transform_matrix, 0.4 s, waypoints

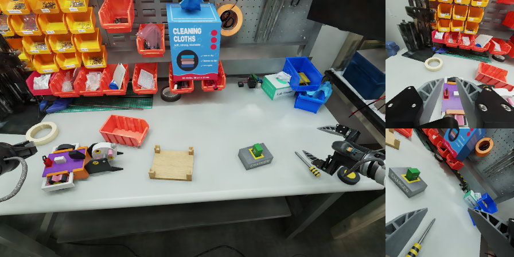R 492 -432 126, 86 30 -42, 51 -58 63, 84. L 535 450 178, 85 2 -53, 8 -99 10, 24. Camera 96 17 658, 68 -8 -73, -12 -99 0
right matrix: 0.054 0.513 0.857 0.492 0.755 -0.583 0.301 -0.432 0.654 0.630 -0.418 0.126; gripper: 0.084
left matrix: 0.521 0.085 0.849 0.535 0.126 -0.992 0.022 0.450 0.844 0.095 -0.528 0.178; gripper: 0.024

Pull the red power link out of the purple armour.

left matrix: 0.664 0.089 0.743 0.521 0.062 -0.996 0.064 0.472 0.745 0.004 -0.667 0.125; gripper: 0.023
